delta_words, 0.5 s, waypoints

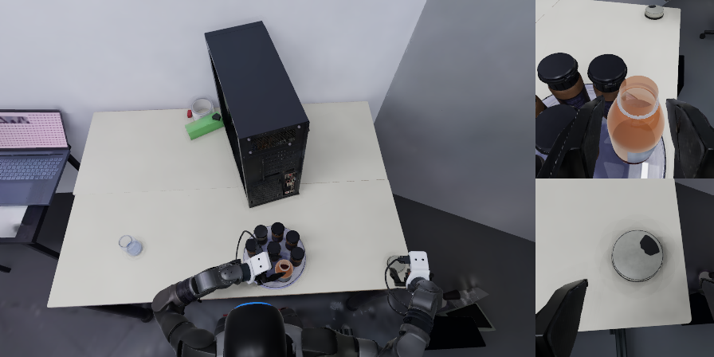R 418 1046 233, 2 82 57, 100 -1 -2, 75. L 27 975 231, 87 42 26, 28 1 -96, 45. Camera 1117, -1 88 47, 100 1 0

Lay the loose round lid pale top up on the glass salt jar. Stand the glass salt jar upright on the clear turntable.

R right 0 tipaway 0 close 1 L left 121 up 27 away 7 tipnear 2 ccw 10 tipleft 2 open 1
